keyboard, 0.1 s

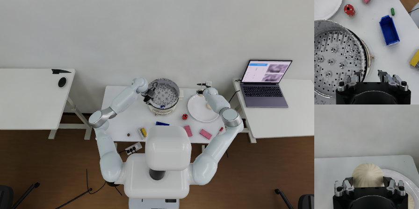R 424 1284 881, 3 81 58, 100 1 -7, 70. L -33 1198 717, 20 97 11, -50 20 -85, 36. Camera 1465, 1 86 50, 100 -1 0

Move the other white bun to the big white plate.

R> d6 f27 e3 x1 L> d7 r2 w9 k1 e2 j3
